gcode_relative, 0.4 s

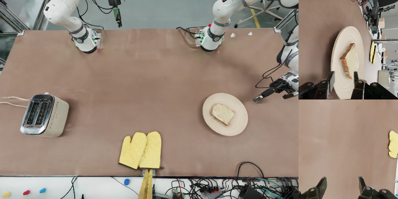R 59 -185 266, 60 10 -79, 78 13 61, 59. L 537 707 113, 46 -77 -45, 19 -41 89, 36. Camera 826 28 938, -33 -2 -94, 0 100 -2

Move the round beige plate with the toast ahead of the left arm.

T1 G91 G1 X0.0 Y0.0 Z0.0 A0.0 B0.0 C0.0 S59.5
T2 G91 G1 X-0.3 Y0.5 Z2.3 A-0.2 B0.0 C0.0 S36.0
